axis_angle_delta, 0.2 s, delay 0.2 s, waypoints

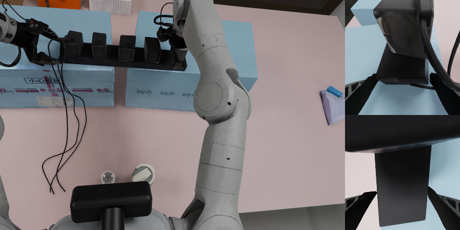R 604 -225 306, 7 -2 -100, 100 -5 8, 82. L 626 165 296, 18 -71 -68, -98 -11 -15, 82. Camera -1 -1 1056, 44 -23 -87, -11 -97 20

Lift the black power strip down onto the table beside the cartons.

right position: 0.0 -0.1 -0.8; rotation: 0.17 -0.82 -0.54 0.7; gripper: 4.2
left position: 0.2 -0.6 -0.3; rotation: -0.22 -0.97 0.12 0.6; gripper: 4.2
